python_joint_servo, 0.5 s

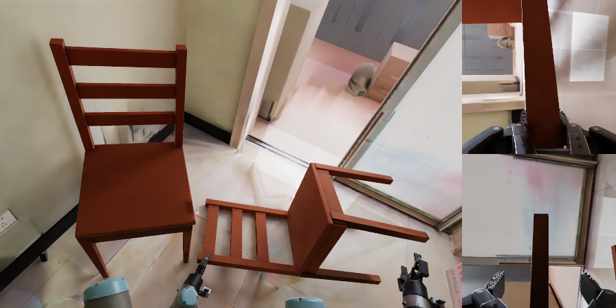R joints -1 -83 105 -184 -27 -110, 360 -879 488, 88 -45 -16, -17 2 -99, 87. L joints 23 -65 118 -39 51 82, 508 -121 88, 87 -45 -20, -17 10 -98, 38. Camera -10 8 1447, 66 -15 -74, -5 -99 16
right.servo_j([-0.019, -1.440, 1.830, -3.205, -0.477, -1.914])
right.gripper.move(0.087)
left.servo_j([0.400, -1.134, 2.060, -0.674, 0.890, 1.430])
left.gripper.move(0.038)

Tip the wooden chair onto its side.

right.servo_j([0.023, -1.393, 1.785, -3.232, -0.518, -1.885])
right.gripper.move(0.088)
left.servo_j([0.400, -1.139, 2.059, -0.671, 0.890, 1.430])
left.gripper.move(0.000)
